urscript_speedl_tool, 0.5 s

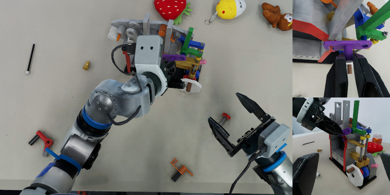R 166 486 162, -62 -10 78, 78 -4 62, 81. L 54 490 269, 45 57 69, 89 -39 -25, 10. Camera 663, 0 93 36, 100 0 0

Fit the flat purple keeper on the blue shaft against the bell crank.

speedl(in_tool([0.000, 0.000, 0.000, 0.00, 0.00, 0.00]), a=5) # right
rq_move(1) # right
speedl(in_tool([0.003, -0.006, 0.009, 0.00, 0.00, 0.00]), a=5) # left
rq_move(255) # left
